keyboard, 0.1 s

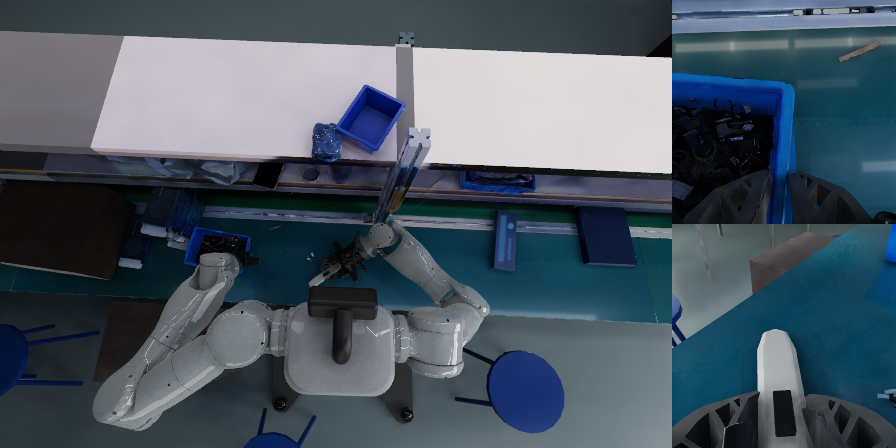R -31 1146 177, -76 50 -42, -49 0 87, 28. L -304 1095 238, 4 91 42, 100 0 -9, 9. Camera 1160, 0 95 30, 100 0 0

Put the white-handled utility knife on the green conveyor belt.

R> r6 x28 L> x9
